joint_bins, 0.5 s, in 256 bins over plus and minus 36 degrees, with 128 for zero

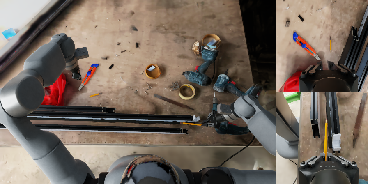R joints -154 0 92 110 24 -13 -64, 271 -335 52, -7 42 -90, 99 -9 -12, 6. L joints 111 68 -37 -85 -77 19 52, 510 301 190, 0 0 -100, -97 -26 0, 17. Camera 54 29 1257, 33 -2 -94, -4 -100 1

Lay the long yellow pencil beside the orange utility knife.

149 144 155 143 126 108 83 0 128 128 128 128 128 128 128 42
